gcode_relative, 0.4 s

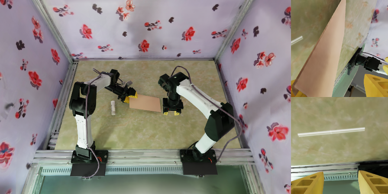R 197 -147 167, -19 0 -98, -6 -100 1, 39. L 329 63 100, -25 -83 -50, 3 -52 85, 50. Camera -175 -1 960, 51 -1 -86, -1 -100 0

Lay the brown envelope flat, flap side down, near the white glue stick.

T1 G91 G1 X0.0 Y0.0 Z0.0 A0.0 B0.0 C0.0 S40.2
T2 G91 G1 X0.1 Y10.1 Z-30.4 A6.9 B0.0 C0.2 S50.4
